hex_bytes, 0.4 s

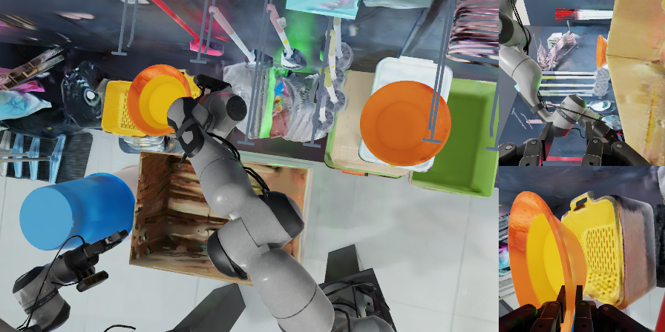R -506 1333 201, -67 73 13, 71 68 -19, 13. L -645 1123 -210, 86 1 51, -1 100 -1, 40. Camera 1999, -21 98 0, 98 21 0

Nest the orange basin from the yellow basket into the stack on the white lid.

7F5804805800800800FFF8008008008008008008D2
